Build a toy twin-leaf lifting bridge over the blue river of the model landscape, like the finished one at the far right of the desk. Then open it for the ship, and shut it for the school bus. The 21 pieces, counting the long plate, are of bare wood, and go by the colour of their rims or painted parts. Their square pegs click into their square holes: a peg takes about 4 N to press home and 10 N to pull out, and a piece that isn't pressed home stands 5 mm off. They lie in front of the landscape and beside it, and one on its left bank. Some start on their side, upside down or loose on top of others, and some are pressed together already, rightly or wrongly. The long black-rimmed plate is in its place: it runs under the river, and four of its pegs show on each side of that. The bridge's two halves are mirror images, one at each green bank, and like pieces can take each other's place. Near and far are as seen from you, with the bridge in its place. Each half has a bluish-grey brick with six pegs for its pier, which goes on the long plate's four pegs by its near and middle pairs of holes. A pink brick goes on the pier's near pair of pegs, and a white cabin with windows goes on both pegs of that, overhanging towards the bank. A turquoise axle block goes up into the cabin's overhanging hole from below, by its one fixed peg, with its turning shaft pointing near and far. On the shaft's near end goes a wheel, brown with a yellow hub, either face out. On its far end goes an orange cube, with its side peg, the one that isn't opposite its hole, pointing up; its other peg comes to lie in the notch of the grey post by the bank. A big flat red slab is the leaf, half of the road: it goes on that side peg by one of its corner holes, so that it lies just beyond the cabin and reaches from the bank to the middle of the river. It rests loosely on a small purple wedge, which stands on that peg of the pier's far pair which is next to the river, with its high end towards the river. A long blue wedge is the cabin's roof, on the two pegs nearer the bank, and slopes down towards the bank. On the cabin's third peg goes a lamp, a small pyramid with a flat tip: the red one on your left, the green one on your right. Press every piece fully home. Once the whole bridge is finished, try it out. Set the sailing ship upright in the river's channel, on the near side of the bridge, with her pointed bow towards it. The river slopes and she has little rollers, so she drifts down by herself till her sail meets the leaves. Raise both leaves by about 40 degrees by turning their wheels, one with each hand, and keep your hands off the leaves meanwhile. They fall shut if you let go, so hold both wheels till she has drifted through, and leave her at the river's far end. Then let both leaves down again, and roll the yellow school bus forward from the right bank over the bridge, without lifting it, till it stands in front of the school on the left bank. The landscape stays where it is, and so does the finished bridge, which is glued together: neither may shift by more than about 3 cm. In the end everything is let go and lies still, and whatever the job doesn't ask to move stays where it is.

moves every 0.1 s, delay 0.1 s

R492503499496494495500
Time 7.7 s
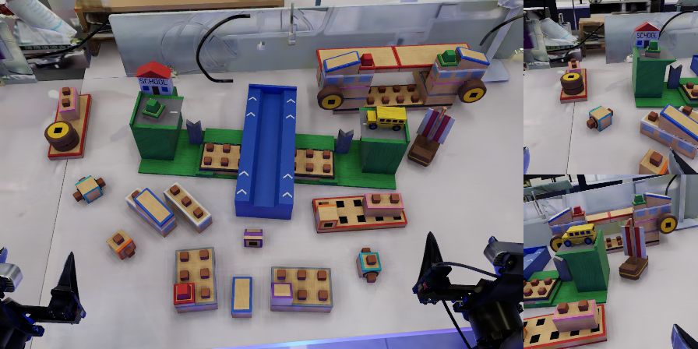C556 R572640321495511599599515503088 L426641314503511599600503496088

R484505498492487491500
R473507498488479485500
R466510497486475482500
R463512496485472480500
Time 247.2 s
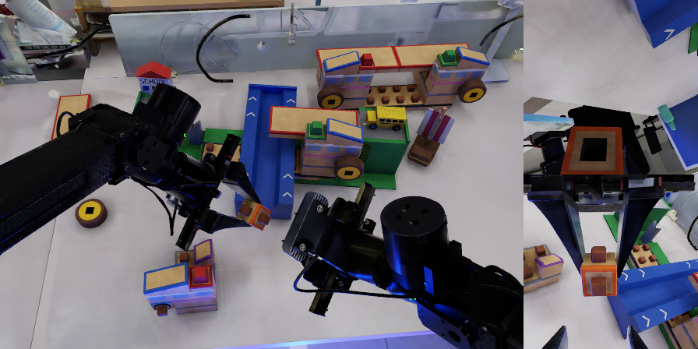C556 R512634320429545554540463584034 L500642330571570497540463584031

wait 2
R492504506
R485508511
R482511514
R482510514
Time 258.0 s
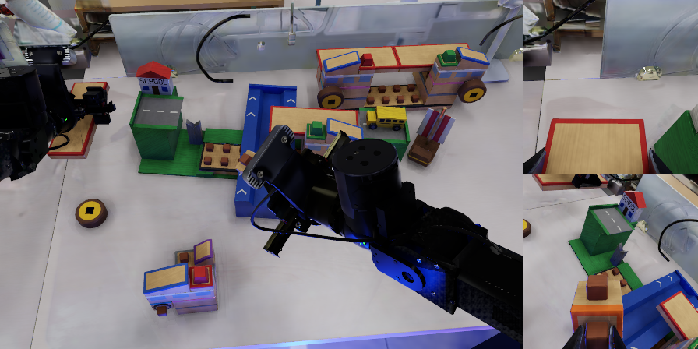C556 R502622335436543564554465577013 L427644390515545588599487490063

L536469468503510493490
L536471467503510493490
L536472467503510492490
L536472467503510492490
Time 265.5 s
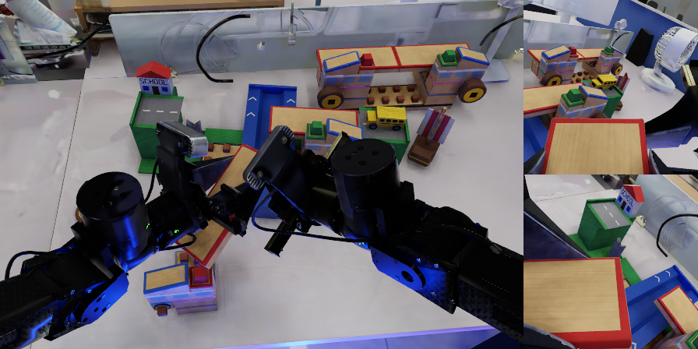C556 R503623336438544565554465576013 L498619335573511568566463435063

R498495500 L500504499
R498493500 L499503500496502499490
R497492500502499502490 L498502500494504497490
R496491500502499503490 L501505497494504497490
R495489500503498503490 L503508496495503499490
R495488499503498503490 L502509498496501501490
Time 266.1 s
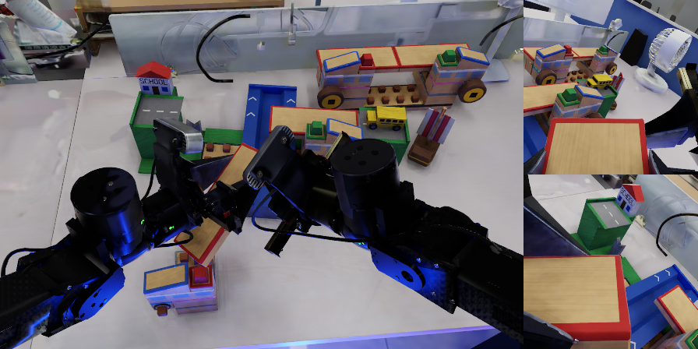C556 R503623336438545565554465576013 L498618335575511565563460434063

R494486499503498504490 L502511497496502502490
R493485499503498504490 L503513496495502502490
R493483499504497505490 L503514495495502502490
R492482499504497505490 L503516495495502502490
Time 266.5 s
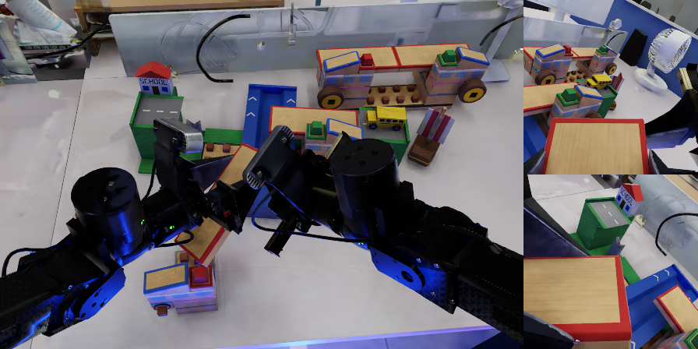C556 R503623336439545565555464576013 L498618335575511565563459434063

R491481499504496506490 L504517495494503503490
R491479498505496506490 L504518494494503503490
R490478498505496506490 L504520493493503503490
R490477498505496507490 L504520493493503503490
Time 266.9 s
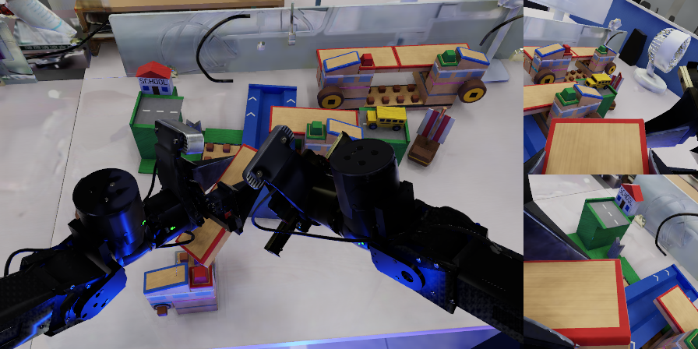C556 R503623336438545565554464576013 L498619335575511565563459434063

R490476498506496507490 L504520493493503504490
R489474498506495508490 L504521492493503504490
R488472498506495508490 L505523492492503504490
R488471498506495509490 L505525491492504505490
R487470497507495509490 L505526491491504505490
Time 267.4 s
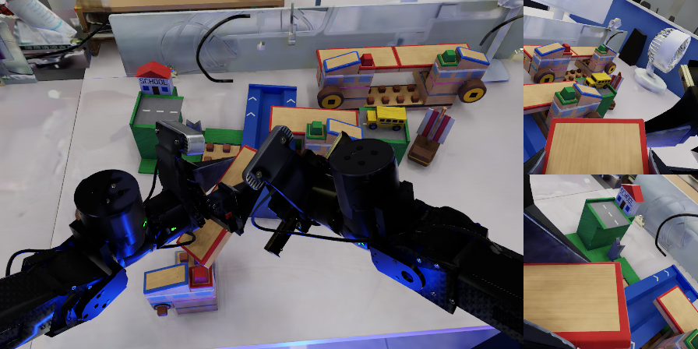C556 R503623336439545565554464576013 L498619335575510565563459434063

R486468497507494510490 L505526490491504505490
R486466497507494510490 L505528489490505505490
R485465497508494511490 L505529489490505506490
R484464497508494511490 L506530488490505506490
R484462496509493511490 L506532487490505506490
R483460496509493512490 L506532487489506506490
R483459496509493512490 L506533487489506507490
R482458496509493513490 L507535486488506507490
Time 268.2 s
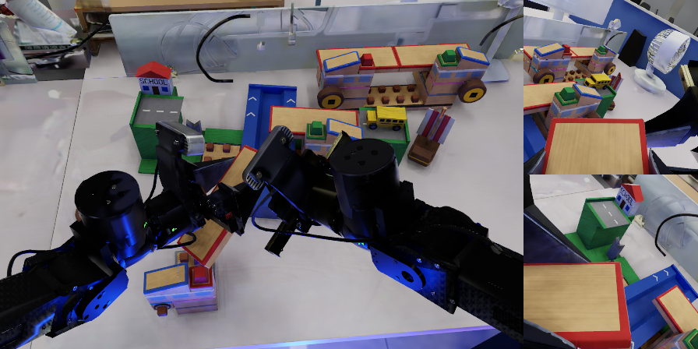C556 R503623336439545565554463576013 L498619335575510565563459434063

R482456495509492513490 L507536485488507507490
R481455495510492514490 L507537485487507508490
R480453495510492514490 L507538484487507508490
R479452495511491515490 L507540483487507508490
R479451494511491515490 L507541483486507508490
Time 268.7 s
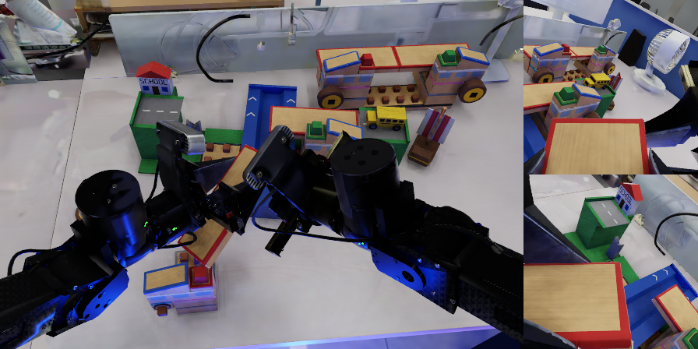C556 R503623336439545565554464576013 L499619335575510565562458434063

R478449494511491515490 L507542482486507509490
R478447494512491516490 L507544482486508509490
R478446494512490516490 L508545481485508509490
R477444493512490517490 L508545480485508509490
R476443493513490517490 L508546479484508510490
R476442493513490517490 L508547479484509510490
R476440493513489518490 L508549478484509510490
R475439493514489518490 L508550478483509510490
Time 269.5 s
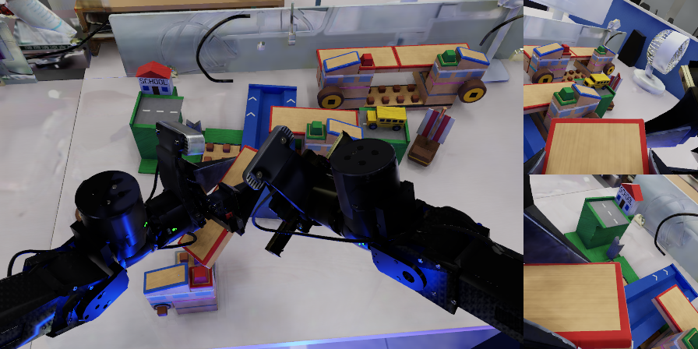C556 R503623335439545565554463576013 L499619335575510565562458434063

R500500500500500500490 L500500500500500500490
hold
R497493500 L501507499
R497493500 L501507499
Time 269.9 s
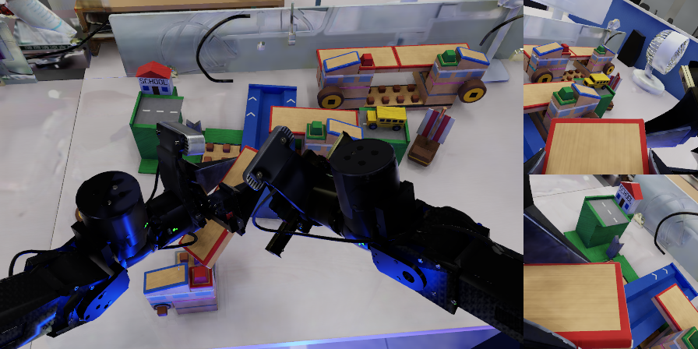C556 R503623335439545565554463576013 L499619335576510565562458434063

R497493500 L500506499498500501520
R497493500 L499506498498500501520
R497493500 L499506499498500501516
R499495500 L500502498
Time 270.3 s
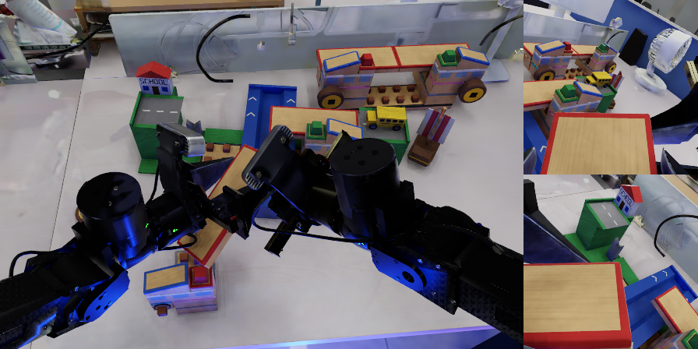C556 R503622335439545565554463576013 L498620335575511565563457435080

R499496500 L501502497
R499496500 L501502497
R499497500 L501503498
R499497500 L501503498
R500497500 L501503498
R500498500 L501503498
L501503498
L501503498
L501503498
L501503498
L501503499
L501503499
L501503498
L501503499
L501502499
L501502499
L501502499
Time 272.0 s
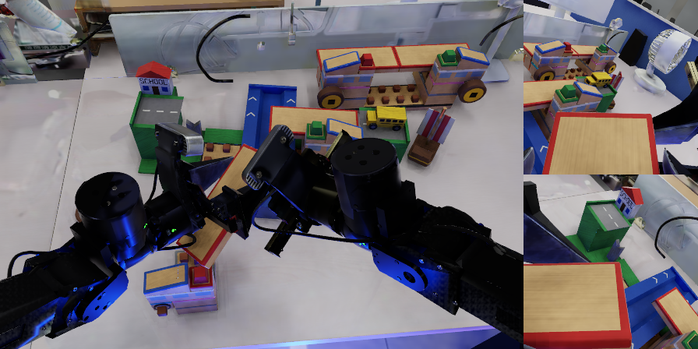C556 R503622335438544565554463576013 L498620335575511565563457435082

L501501499
hold
R500498501
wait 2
R506500503500498500490 L491501490500501501500
R513501506499497499490 L480501482500502501500
R523507500497490496490 L471506477502507504500
R531522491492484491490 L464501483508508505500
R537534483488479487490 L461507488513511508500
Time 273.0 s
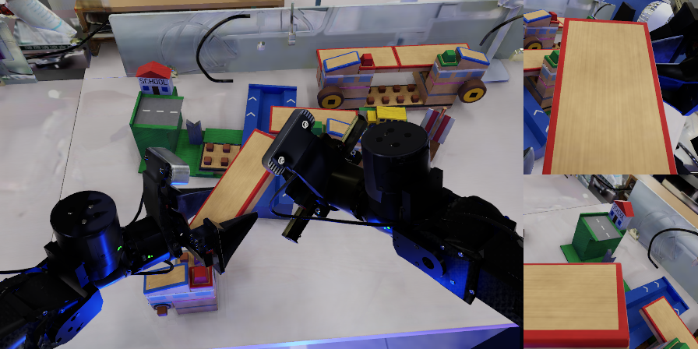C556 R508618338432540561550463579013 L493625323583517553555458428082

R543538481487478486490 L459518492514511511500
R541535476486475487490 L463521488515516512500
R538533473486473489490 L467517484516520512500
R539535471484473489490 L466519484517520513500
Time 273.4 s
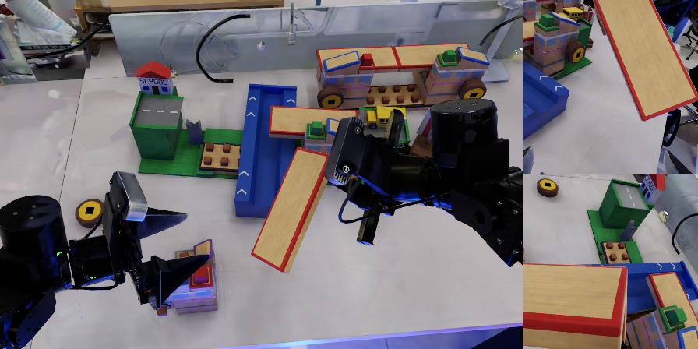C556 R527625336426555538520464591014 L477636315591526533540474412083

R539534469483474490490 L466521484517520513500
R537529467483475492490 L469521485516519513500
R534525466484476494490 L472522485515518512500
R526519468485480497490 L487518491513513509500
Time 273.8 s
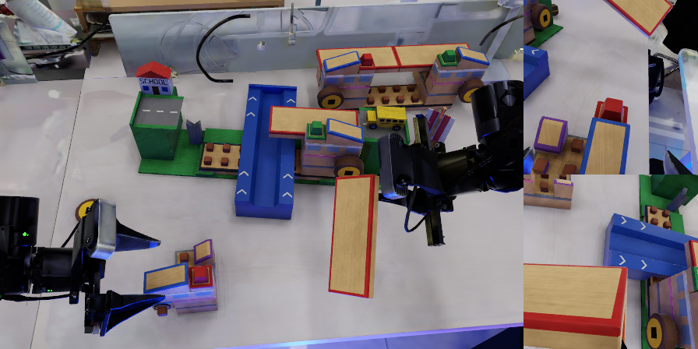C556 R543633333428568513490472596014 L466645307592536513518488402083

R519514470485483498490 L500514496511508507500
R508508474487490500490 L501507505510503505500
R501505477489495501490 L497504509507500505500
R498503480489498502490 L496502509505498504500
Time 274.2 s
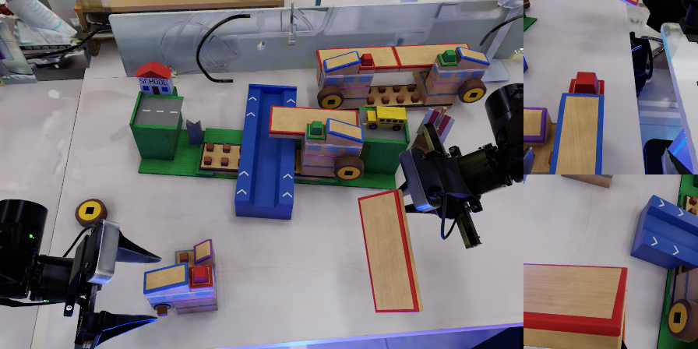C556 R548636331430571501477476594014 L467648304592537507510494401083

R498503481489499502490 L496502509505498504500
R498503481489499502490 L496502509505498504500
R498503481489499502490 L495502509504498504500
R498503484490499502490 L497501507503498503500
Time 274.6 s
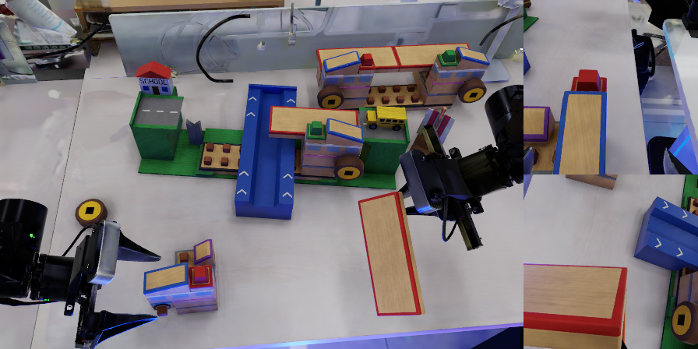C556 R548636329430571499476477594014 L467649305592539508510496401083

R498501488493500502490 L498500504
R498500492496500501490 L499500503
R498499496
R499498498
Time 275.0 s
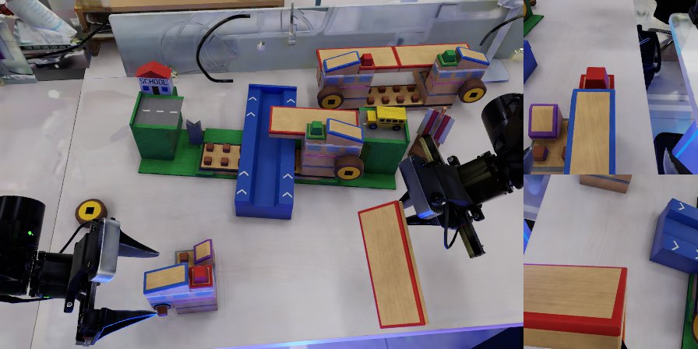C556 R548637326429570494476483596014 L466649306591540510511499401083

R499499499
hold
hold
hold
L510504502500500499475
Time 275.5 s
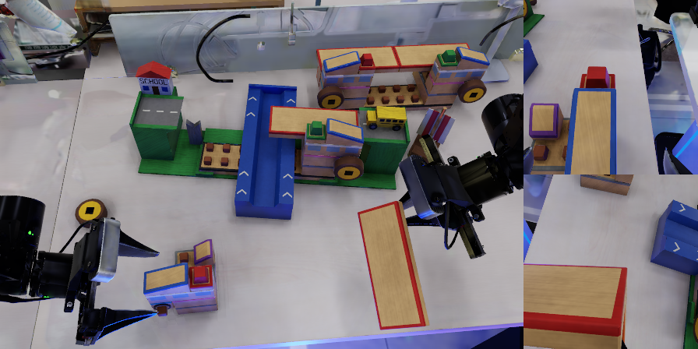C556 R548637326429570494476484596014 L466649306591541510511499401083

L519509504500500499475
L524511504501500499486
L525511505
L521508504
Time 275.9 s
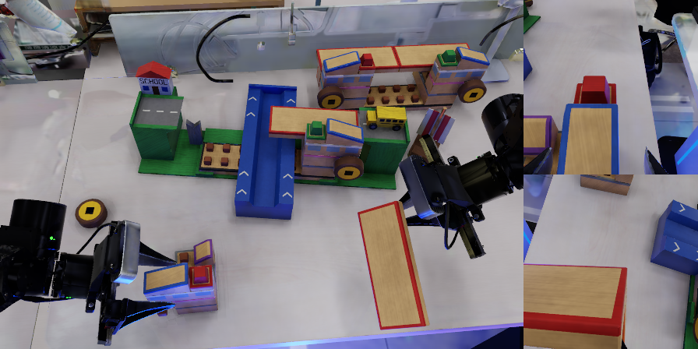C556 R548637326429570494476484596014 L473652307591540510511500401058

L516506504
L508503503
L503502502
hold
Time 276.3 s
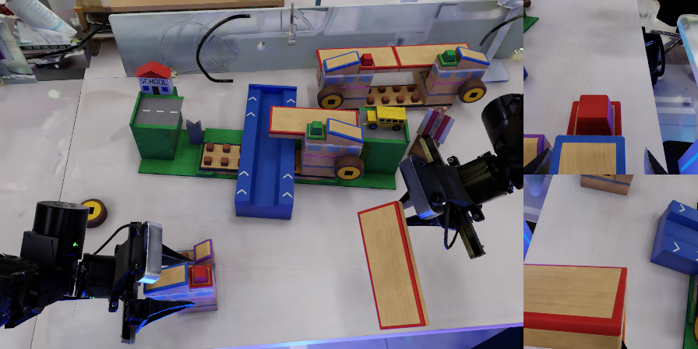C556 R547637326429570494476484596014 L478654309591540511512500401058

hold
hold
hold
L500500499500500500460
